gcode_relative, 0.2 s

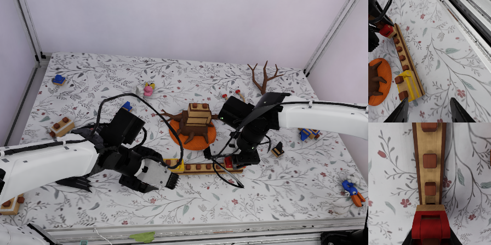R 249 -90 45, 0 0 -100, 100 1 0, 31. L 184 148 85, 3 -68 -74, -82 40 -40, 53. Camera -122 206 699, 62 -18 -77, -10 -98 15

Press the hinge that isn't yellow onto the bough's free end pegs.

T1 G91 G1 X0.8 Y0.1 Z0.0 A0.0 B0.0 C0.0 S18.2
T2 G91 G1 X0.0 Y0.0 Z0.0 A0.0 B0.0 C0.0 S53.1
